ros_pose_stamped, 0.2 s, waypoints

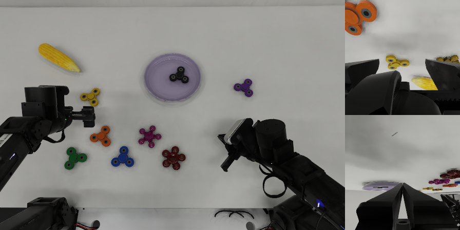R 222 -143 45, 50 57 -66, -74 67 2, 0. L 294 298 55, 54 -1 -84, 1 100 -1, 81. Camera 4 -6 700, 41 1 -91, 0 -100 -1
right_pose: {position: {x: 0.2217, y: -0.1433, z: 0.0448}, orientation: {x: -0.367, y: 0.833, z: 0.176, w: 0.376}}
right_gripper: {position: 0.0000}
left_pose: {position: {x: 0.2944, y: 0.2977, z: 0.0551}, orientation: {x: 0.003, y: 0.960, z: -0.004, w: 0.281}}
left_gripper: {position: 0.0807}

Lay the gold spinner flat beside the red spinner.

right_pose: {position: {x: 0.2305, y: -0.1425, z: 0.0602}, orientation: {x: -0.364, y: 0.819, z: 0.181, w: 0.404}}
left_pose: {position: {x: 0.3180, y: 0.3541, z: 0.0558}, orientation: {x: -0.095, y: 0.956, z: 0.024, w: 0.276}}
left_gripper: {position: 0.0821}
